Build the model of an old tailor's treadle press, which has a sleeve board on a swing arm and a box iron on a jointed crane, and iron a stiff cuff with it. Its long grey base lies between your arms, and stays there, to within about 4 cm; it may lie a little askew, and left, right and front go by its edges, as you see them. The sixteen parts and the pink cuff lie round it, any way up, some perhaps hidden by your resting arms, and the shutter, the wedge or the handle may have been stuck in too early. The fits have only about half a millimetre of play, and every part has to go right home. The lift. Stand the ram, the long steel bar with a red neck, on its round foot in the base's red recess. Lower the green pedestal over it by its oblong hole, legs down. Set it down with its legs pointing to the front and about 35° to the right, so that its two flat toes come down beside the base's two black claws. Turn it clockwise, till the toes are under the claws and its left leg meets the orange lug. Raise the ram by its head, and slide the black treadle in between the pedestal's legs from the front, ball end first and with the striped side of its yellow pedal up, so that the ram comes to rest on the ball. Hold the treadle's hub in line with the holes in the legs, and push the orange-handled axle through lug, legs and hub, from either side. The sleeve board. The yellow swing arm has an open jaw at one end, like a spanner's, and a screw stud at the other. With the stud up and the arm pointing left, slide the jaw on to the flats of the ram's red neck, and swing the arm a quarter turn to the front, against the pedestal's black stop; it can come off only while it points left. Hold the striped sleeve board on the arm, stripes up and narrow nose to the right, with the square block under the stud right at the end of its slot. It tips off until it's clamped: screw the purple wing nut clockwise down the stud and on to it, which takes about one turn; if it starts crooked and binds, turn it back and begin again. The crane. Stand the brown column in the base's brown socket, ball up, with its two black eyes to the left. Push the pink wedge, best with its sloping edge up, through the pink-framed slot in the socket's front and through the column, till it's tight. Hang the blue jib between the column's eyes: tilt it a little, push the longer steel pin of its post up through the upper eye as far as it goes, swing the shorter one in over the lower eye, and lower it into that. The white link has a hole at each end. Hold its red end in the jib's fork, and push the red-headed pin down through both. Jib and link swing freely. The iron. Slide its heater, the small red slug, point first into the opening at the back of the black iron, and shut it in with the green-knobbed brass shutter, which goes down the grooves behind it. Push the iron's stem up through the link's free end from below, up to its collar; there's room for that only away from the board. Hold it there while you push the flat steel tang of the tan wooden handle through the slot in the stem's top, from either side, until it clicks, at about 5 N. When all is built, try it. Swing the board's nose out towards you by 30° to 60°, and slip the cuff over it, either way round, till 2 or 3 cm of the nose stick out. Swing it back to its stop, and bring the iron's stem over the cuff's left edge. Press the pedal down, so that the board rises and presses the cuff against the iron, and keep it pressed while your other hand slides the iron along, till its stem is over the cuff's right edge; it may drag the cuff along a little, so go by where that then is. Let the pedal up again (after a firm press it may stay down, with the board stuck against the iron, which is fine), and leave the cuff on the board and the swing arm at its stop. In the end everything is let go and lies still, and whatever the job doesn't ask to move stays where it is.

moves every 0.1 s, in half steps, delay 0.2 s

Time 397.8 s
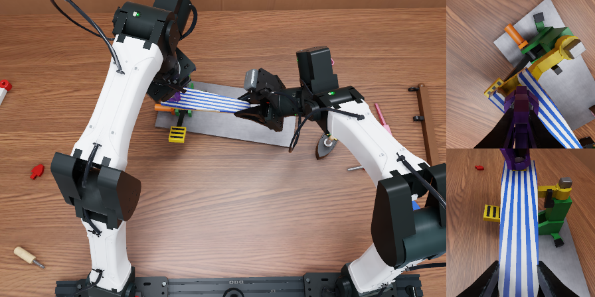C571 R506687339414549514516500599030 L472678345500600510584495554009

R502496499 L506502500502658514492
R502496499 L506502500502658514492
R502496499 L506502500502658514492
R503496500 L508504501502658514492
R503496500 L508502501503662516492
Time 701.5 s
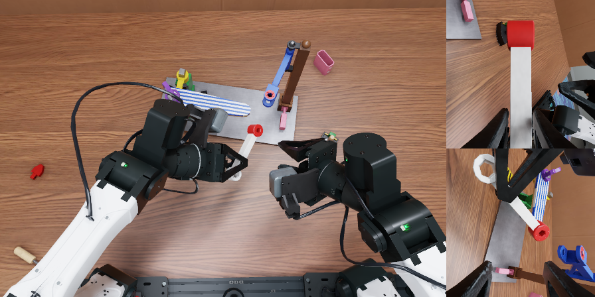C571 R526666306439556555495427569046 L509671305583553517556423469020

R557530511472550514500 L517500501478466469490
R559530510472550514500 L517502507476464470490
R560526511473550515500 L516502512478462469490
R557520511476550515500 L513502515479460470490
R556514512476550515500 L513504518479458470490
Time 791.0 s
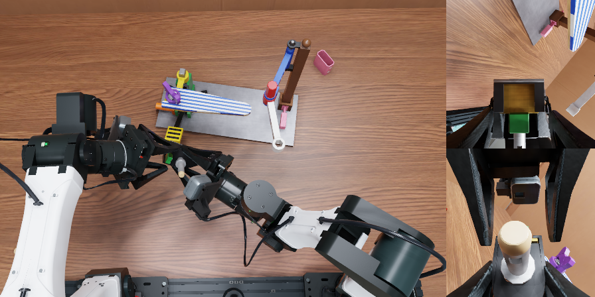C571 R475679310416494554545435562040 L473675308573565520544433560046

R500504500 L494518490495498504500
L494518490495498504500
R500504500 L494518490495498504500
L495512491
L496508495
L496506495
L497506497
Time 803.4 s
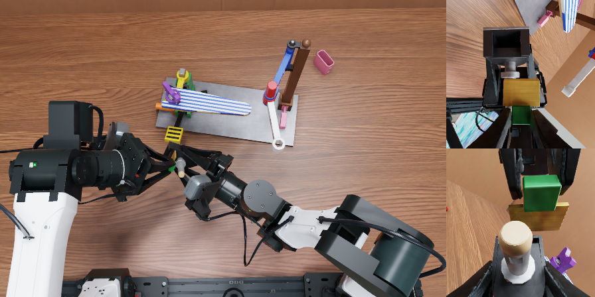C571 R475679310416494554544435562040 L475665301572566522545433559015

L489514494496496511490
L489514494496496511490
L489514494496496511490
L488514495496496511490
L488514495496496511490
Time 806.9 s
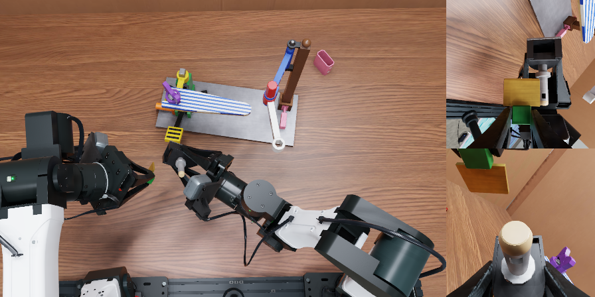C571 R475679310416494554545435562040 L463670295556579525558442557015

L451596508502502551490
L452596512499500551490
L452596521498498552490
L453594528498496552490
L462570517496496538490
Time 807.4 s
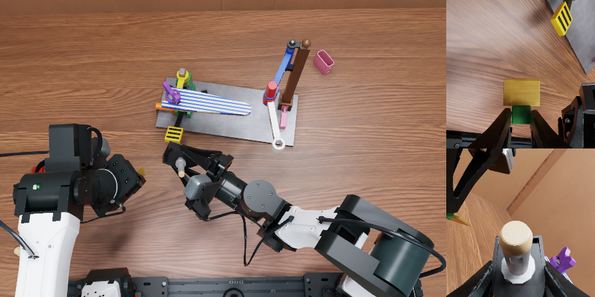C571 R475679310416494554545435562040 L457684298533590529573456553015

L460570519493494538490
L461572531497494540490
L467568526496494535490
L464570526495494537490
L462568539497494540490
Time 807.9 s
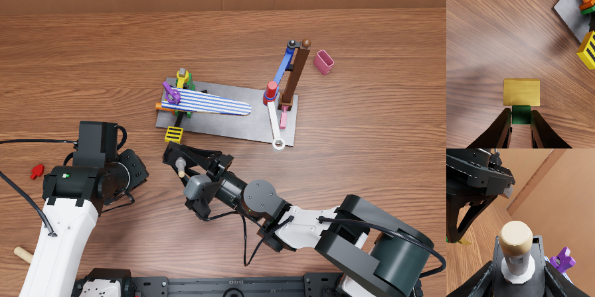C571 R475679310416494554545435562040 L452698306510594531582474551015

L464566534495496537490
L461568529493494538490
L463562530496496535490
L466560527496496535490
L468556515494498527490
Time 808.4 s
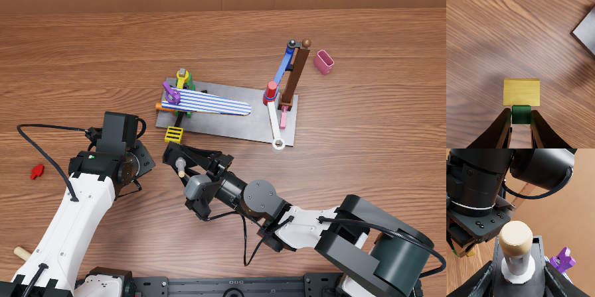C571 R475679310416494554545435562040 L448707317492594534585488551015

L473550508494498521490
L476546503495498515490
L480542499493500514490
L482534492492500512490
L484532490494500511490
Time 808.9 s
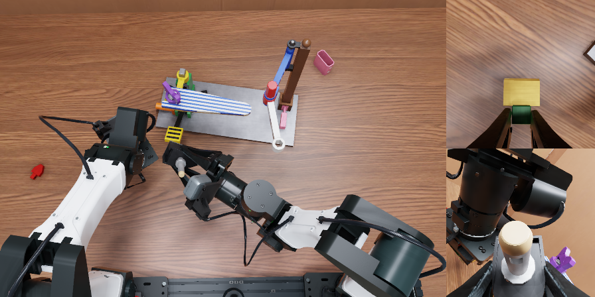C571 R475679310416494554545435562040 L446714321483592535585496552015

L485534489494500508490
L485538486494500508490
L485540486492500507490
L485536486492500507490
L485530486492498507490
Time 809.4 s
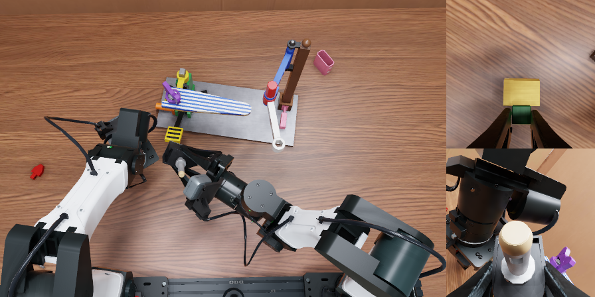C571 R475679310416494554545435562040 L446717322483592535585496552015

L485526486494498508490
L485522486494498508490
L485522486494498508490
L487522485492498507490
L487522485492498507490
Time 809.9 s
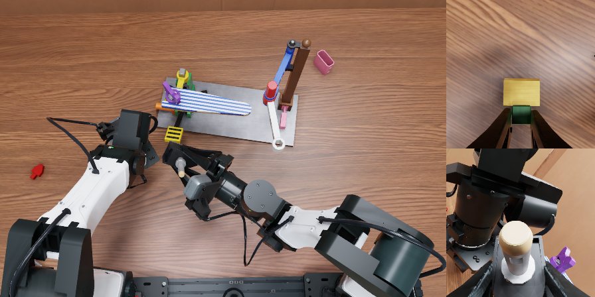C571 R475679310416494554545435562040 L445718322482592534585497552015

L487520485494498505490
L485520486495498507490
L487520485494498505490
L487520485494498505490
L487518488495498507490
L487518488495498507490
L487518488495498507490
L487518488495498507490
L487518488495498507490
L488516489494500505490
L491510492
L495506497
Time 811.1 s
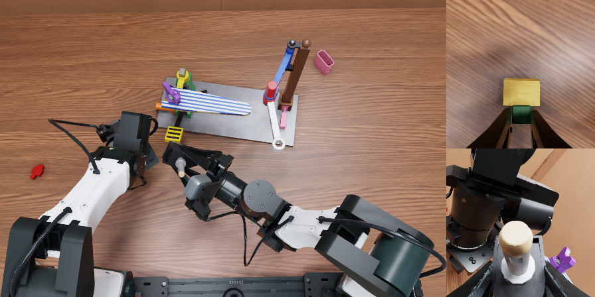C571 R475679310416494554545435562040 L445720321481592533585499552015

L495504497
L495504497
L495504497
L496504498
L496504498
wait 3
L499506498
L500510500
L500512500
L499514498
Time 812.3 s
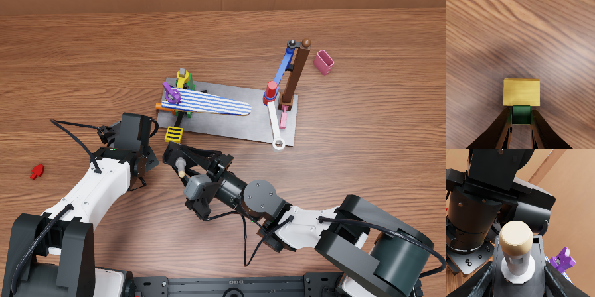C571 R475679310416494554545435562040 L444721320480592532586501551015

L499514498
L499516498
L499510498
L499504498
hold
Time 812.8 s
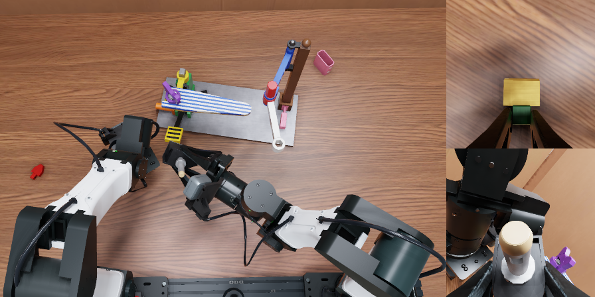C571 R475679310416494554545435562040 L444724321480592532586501551015

L499502498
L499502498
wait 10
L499500498500500500536
L500500500500500500536
L500498500500500500524
L503494503
L506482500
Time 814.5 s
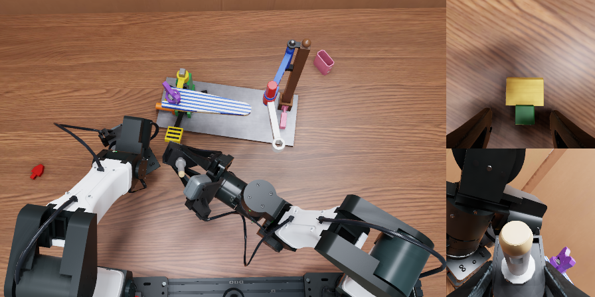C571 R475679310416494554545435562040 L444725320480593531586501552049

L507472496
L510460496
L513448502510500499500
L518434508513500499500
L521428508514500498500
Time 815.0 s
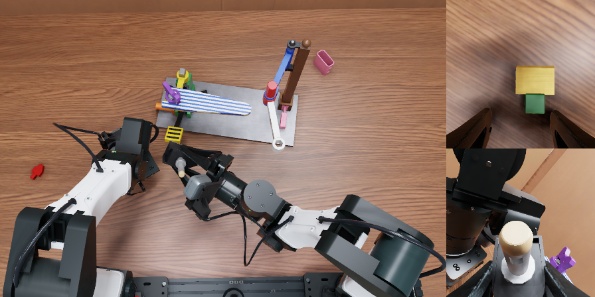C571 R475679310416494554545435562040 L443724316479594527586505552049

L521420511516500497500
L519412513516498497500
L508416512519504497500
L495422515521510497500
L471434509523520499500
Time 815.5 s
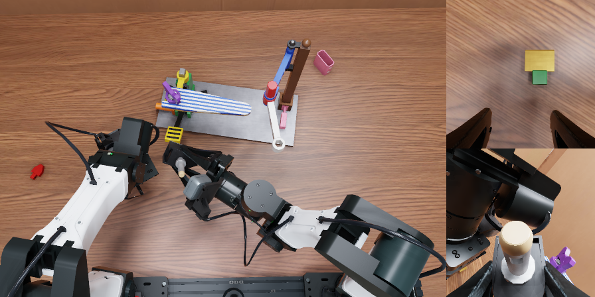C571 R475679310416494554545435562040 L444714312478594527586505551049

L453448504520530498500
L448464495517540498500
L451476492516546500500
L454480493516552500500
L458480494516554500500
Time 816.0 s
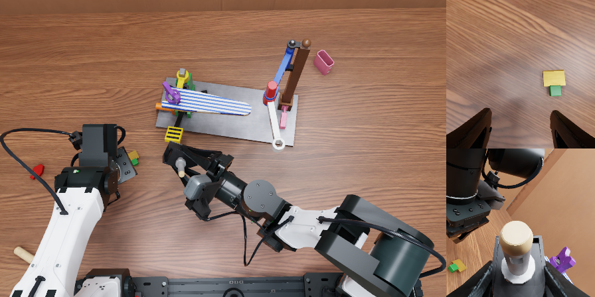C571 R475679310416494554545435562040 L431707312481590539590500543049

L460482497517556498500
L463482500518558500500
L462482502521558500500
L463484503521558500500
L463488506523558499500
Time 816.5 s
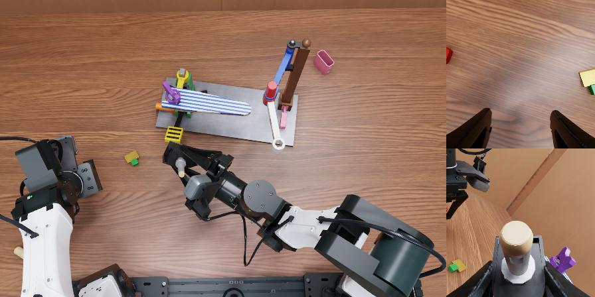C571 R475679310416494554545435562040 L416706308490587548597499524049

L460484511525560502500
L452474518530560503500
L446466523534558505500
L442470522535556507500
L441472520536556508500
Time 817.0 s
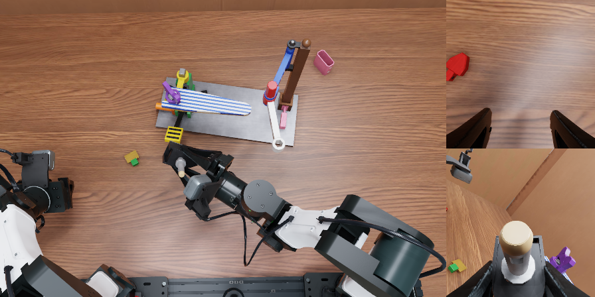C571 R475679310416494554545435562040 L405711303505586551600493502049

L438476520535556509500
L435478520536554511500
L453472522532542512500
L456474523532536512500
L457474521530534511500
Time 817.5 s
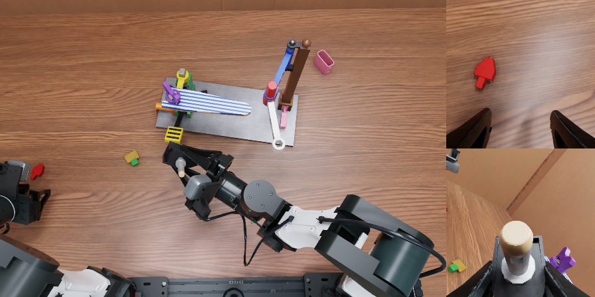C571 R475679310416494554545435562040 L390714301522579557596492473049

L452478518529530509500
L467476521525522510500
L472474522524520509500
L473474521521516506500
L469478519521514506500
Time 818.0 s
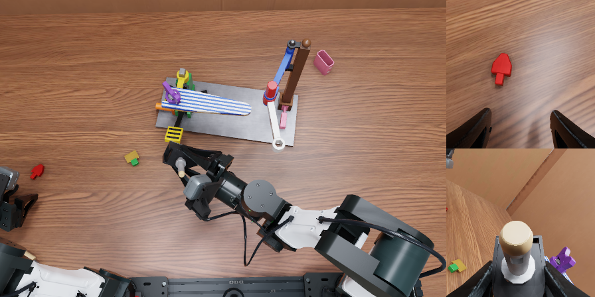C571 R475679310416494554545435562040 L385715301530575558591496458049

L473478518520512504500
L477476520518510505500
L477476520517508504500
L477478520517506504500
L476480518515506502500
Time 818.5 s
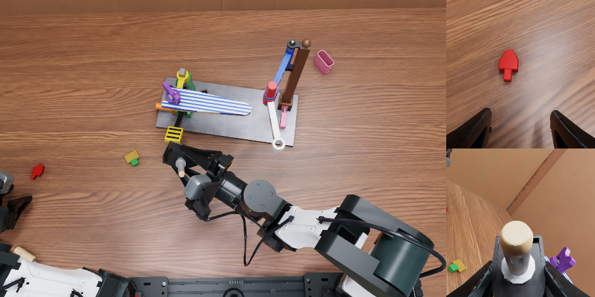C571 R475679310416494554545435562040 L381717300534574558588499452049

L482478519515504502500
L486474520515504502500
L489472521515502502500
L489472521514500501500
L489472521513500499500
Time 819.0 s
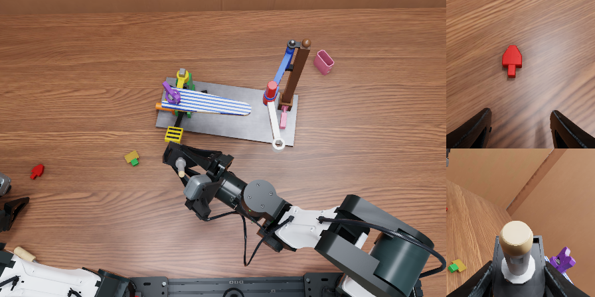C571 R475679310416494554545435562040 L379718300535573559586500449049

L489472521513500499500
L489474521514500501500
L492474521513500502500
L492474521511498501500
L492474521511498501500
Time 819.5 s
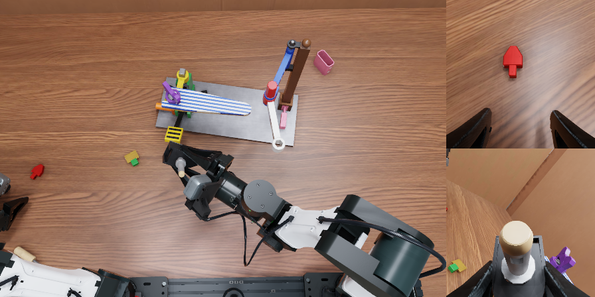C571 R475679310416494554545435562040 L379717300535573559586500449049

L492474521513498499500
L492474521513498499500
L492474521511498501500
L492474521511498501500
L492474521511498501500
L492474521511498501500
L492474521511498501500
L492476518511498501500
L493480514508500501500
L497486508
L497490505
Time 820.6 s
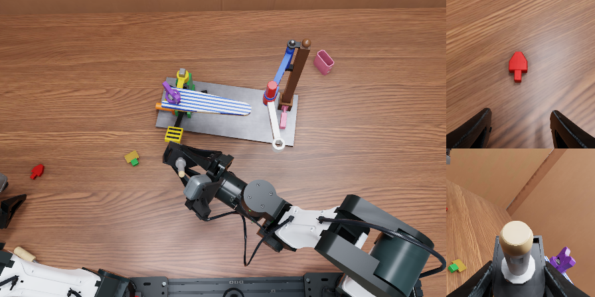C571 R475679310416494554545435562040 L378716302535571562586502449049

L500492503
L500494503
L501494502
L501494502
L501494502
L506506513502500499492
L513518524502500499492
L519528531
L533534532498500494500
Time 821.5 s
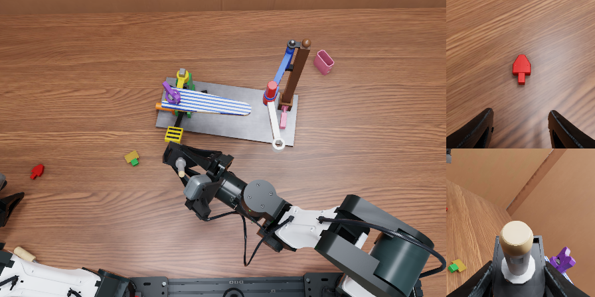C571 R475679310416494554545435562040 L376715303532570563586505450042

L537534524496500490500
L531532518496500490500
L527530513496500490500
L526528512498500491500
L528526510498500491500
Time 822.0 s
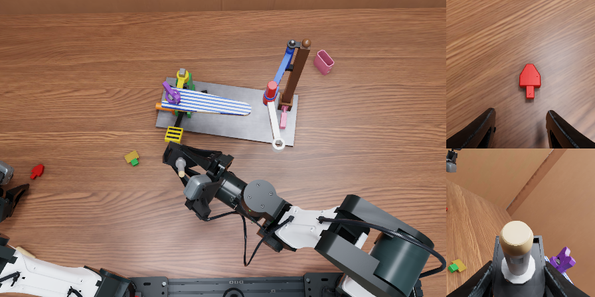C571 R475679310416494554545435562040 L378719308532570564586507450042

L528526510498500491500
L528526510498500491500
L528526510496502493500
L527522506496502493500
L523518501496502493500
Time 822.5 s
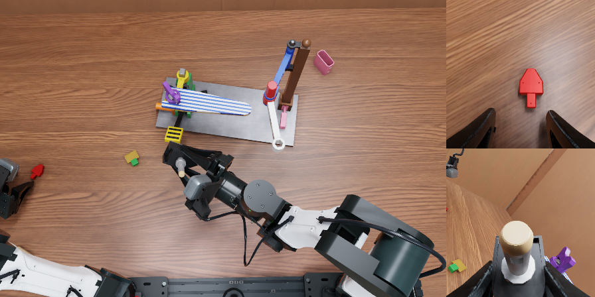C571 R475679310416494554545435562040 L380721310532570564586506450042

L520516498496500493500
L518516500496500493500
L518516500496500493500
L518516500498502494500
L518516500498502494500
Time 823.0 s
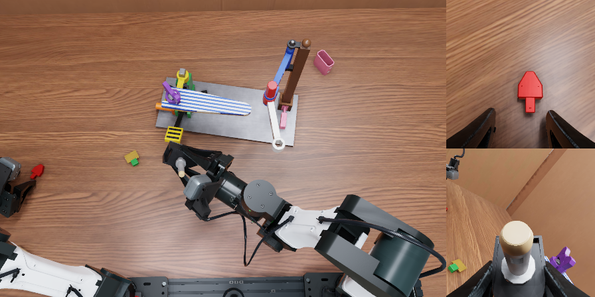C571 R475679310416494554545435562040 L380722311532570564587505450042

L518514500498502494500
L518514500498502494500
L518514500498502494500
L518514500
L518514500
L516512500
L511508501
L506502500
hold
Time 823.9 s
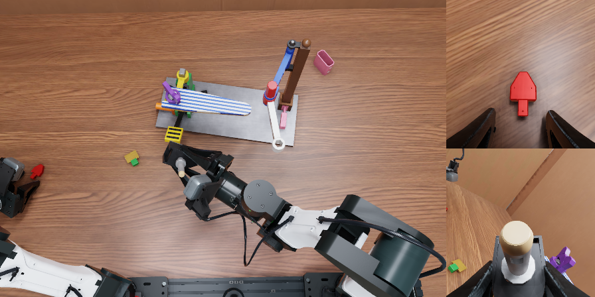C571 R475679310416494554545435562040 L382724311535570562586503449042

hold
L503500500500500500460
L503500500500500500460
L501500502500500500483
L501500502500500500492
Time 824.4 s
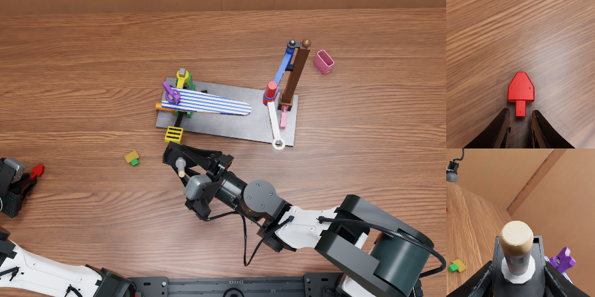C571 R475679310416494554545435562040 L383724310535570562586502449008

L500500500500500500492
L500500500501500502492
hold
hold
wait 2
L500478500
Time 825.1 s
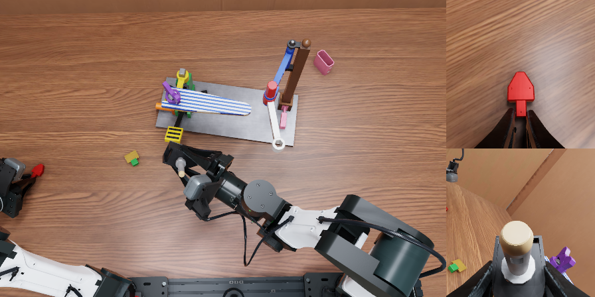C571 R475679310416494554545435562040 L383724311535569563586502450008

L500456500
L500442500
L494428505501500510492
L489432509491504524492
L492442509484508533492
L495456507473510539492
L497464500469508540492
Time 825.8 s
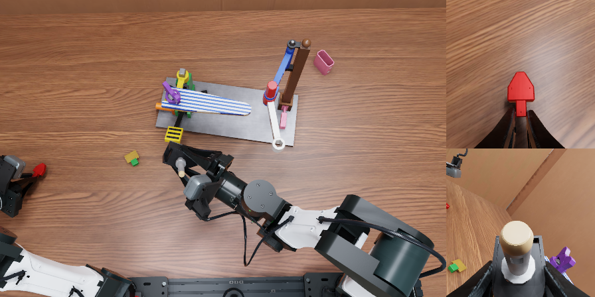C571 R475679310416494554545435562040 L387717310536573558585501447008

L498472494465506542492
L499476490462506541492
L502480485461506540492
L501482483462506541492
L498480483463504543492
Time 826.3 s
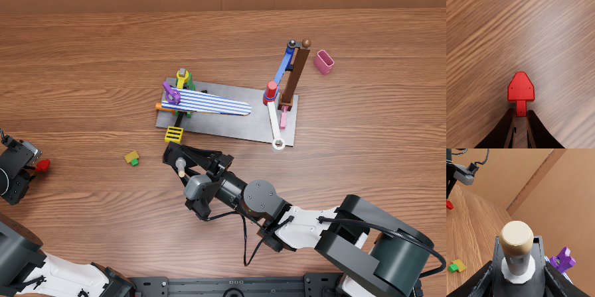C571 R475679310416494554545435562040 L390714312522590539578507438008

L500478482462504544492
L501478480460504543492
L498478480462504544492
L494474481463502546492
L491468484464502547492
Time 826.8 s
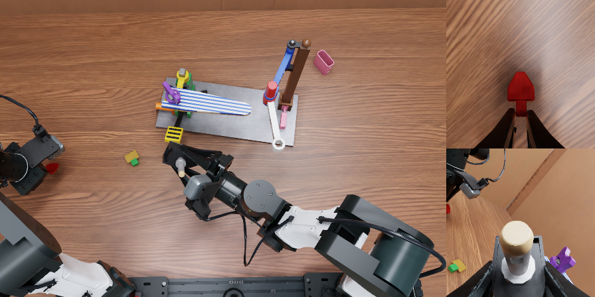C571 R475679310416494554545435562040 L395714311504599514570507429008

L489464488466504549492
L485460492470504550492
L480458499471504552492
L482458500471504552492
L480462502470504550492
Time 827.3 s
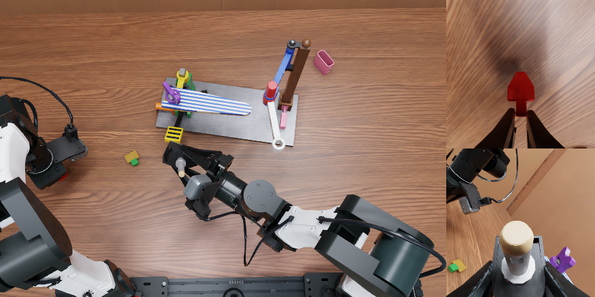C571 R475679310416494554545435562040 L401713308484598491562503422008

L483468502470506550492
L483468502470506550492
L486466505470508550492
L483466507473508551492
L482468510475508551492
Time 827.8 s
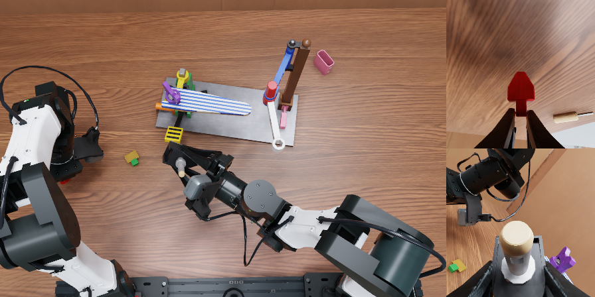C571 R475679310416494554545435562040 L405711307461587470555496417008

L479480513484506543492
L478488517493504535492
L476488515498502528492
L478488514500502521492
L481490514502504517492
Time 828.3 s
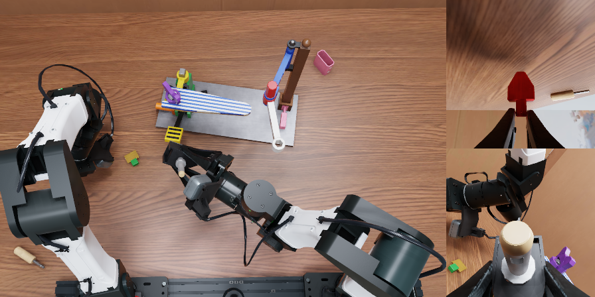C571 R475679310416494554545435562040 L406712306446574461553493415008

L481494514502504514492
L482500513502504514492
L482502510501504513492
L484496506499504511492
L486492502498504513492
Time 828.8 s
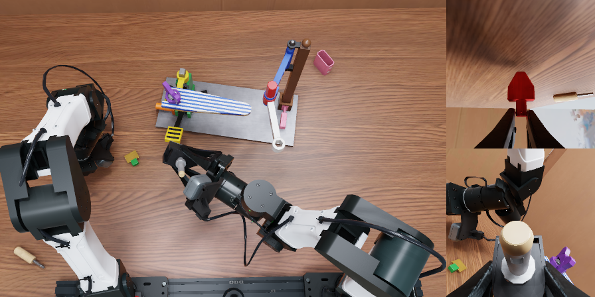C571 R475679310416494554545435562040 L405714308445574462553496415008

L486490502498504513492
L486490502496504511492
L486490502496504511492
L484490503498504513492
L484488503498504513492
L484488503498504513492
L484488503499504511492
L484488503498504510492
L486488502498504510492
L486488502499504511492
L486488502499504511492
L486488502498504510492
L486488505499504511492
L486486505499504511492
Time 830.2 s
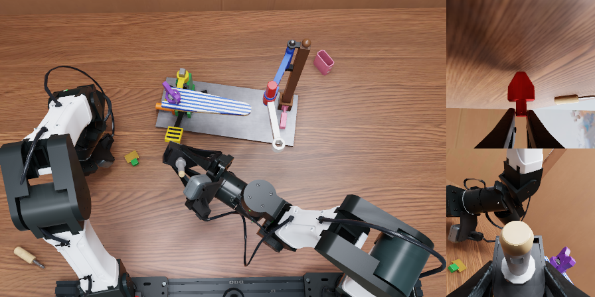C571 R475679310416494554545435562040 L405715308444574462553496415008

L486488505499504511492
L486486505499504511492
L486486505499504511492
L486486505498504510492
L486486505498504510492
L486488505499504511492
L486488505499504511492
L486486505499504511492
L486486505499504511492
L487492503498504510492
L490498504499502508492
L491504502500502506492
L493506501
L490506501498504507492
L484508503498504510492
L486504502496504511492
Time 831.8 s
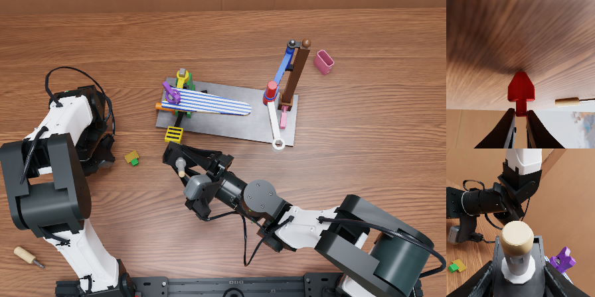C571 R475679310416494554545435562040 L405716308444574462553497415008

L500500500500500500492
L500500500
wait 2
L498500501501500502536
L498500501501500502536
L497498500500500503523
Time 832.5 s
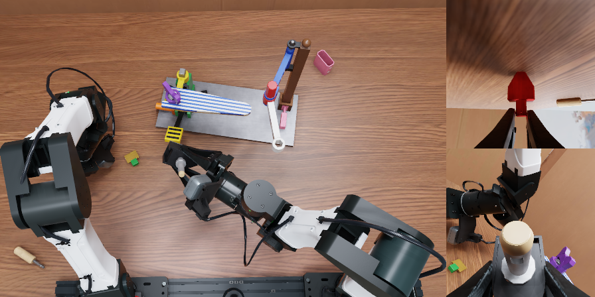C571 R475679310416494554545435562040 L405717308444574463553497415020

L494494500
L501486504
L508476509
L514464517
L518456530504502505500
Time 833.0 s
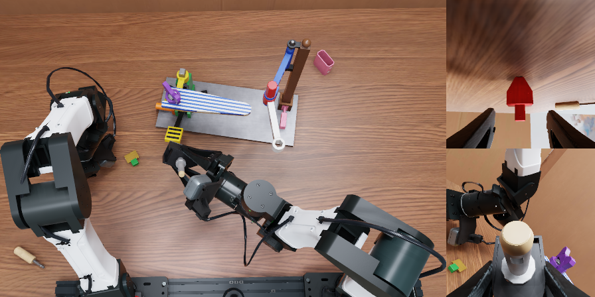C571 R475679310416494554545435562040 L406717308445574462553496415043

L515456532508498506500
L515458529510496505500
L510468521521488503500
L505476514531480502500
L498478507540474500500
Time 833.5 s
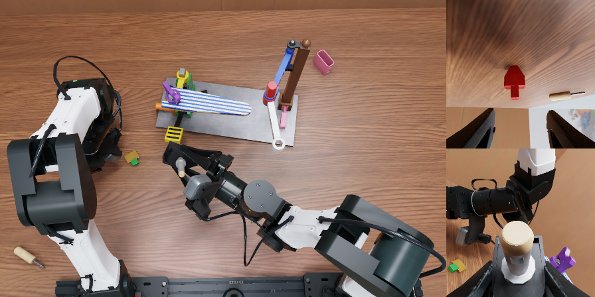C571 R475679310416494554545435562040 L411711310446575461554496416043

L494476500544470499500
L491478492543468497500
L489480488541468496500
L489484488541468496500
L492482488541468496500
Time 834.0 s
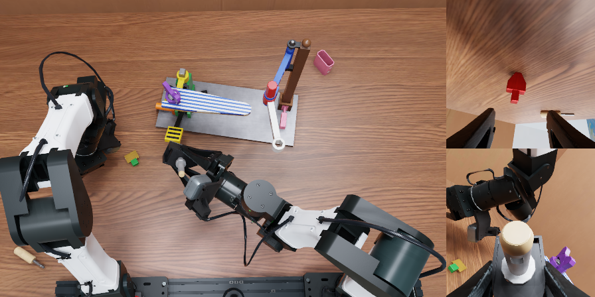C571 R475679310416494554545435562040 L412711311455585473568513428043

L492482488539466495500
L492484488539466495500
L491484489541466496500
L489484488541466496500
L491484489540466494500
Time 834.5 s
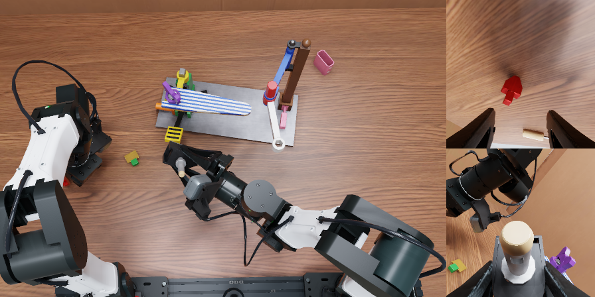C571 R475679310416494554545435562040 L412711309464593488581525448043

L491484489540466494500
L492486488540466494500
L492486488540466494500
L492486488539466493500
L492486488539466493500
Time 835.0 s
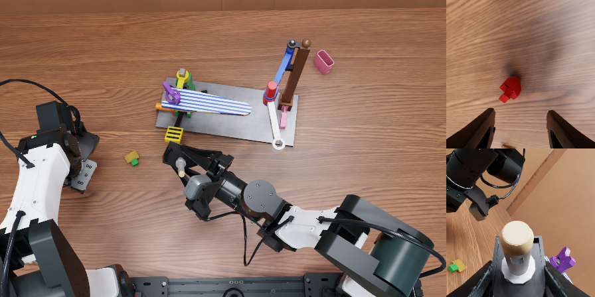C571 R475679310416494554545435562040 L411711307469595507591531473043

L492486488539464493500
L492486488539464493500
L491488489539464493500
L489488488539464493500
L491488487539466493500
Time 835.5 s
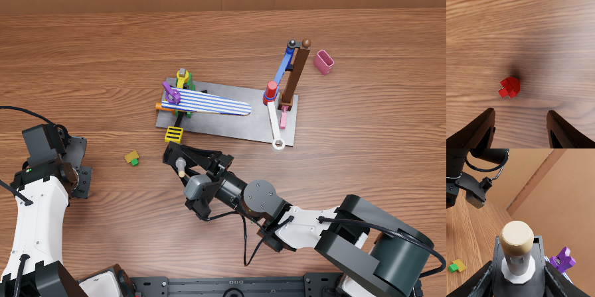C571 R475679310416494554545435562040 L411710305472592525596529500043

L491488487539466493500
L492488488537466491500
L491490489539464490500
L489490488539464490500
L491490487539464490500
